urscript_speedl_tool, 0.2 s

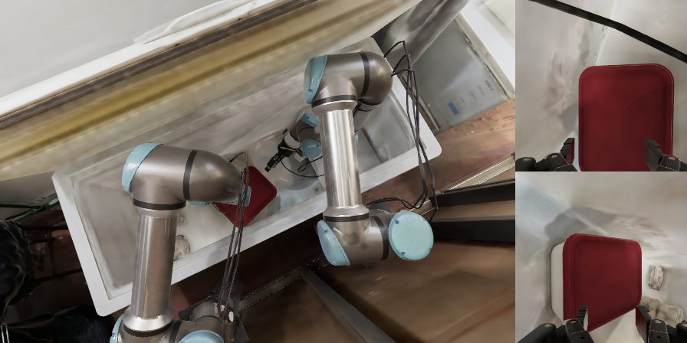R 60 1304 266, -51 71 -50, -51 -71 -49, 55. L -114 1276 147, 30 92 -27, -63 40 66, 77. Camera 1551, 0 98 19, 100 0 0

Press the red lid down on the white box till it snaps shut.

speedl(in_tool([0.000, 0.000, 0.000, 0.00, 0.00, 0.00]), a=5) # right
rq_move(94) # right
speedl(in_tool([0.013, -0.006, -0.057, 0.03, 0.03, -0.01]), a=5) # left
rq_move(0) # left
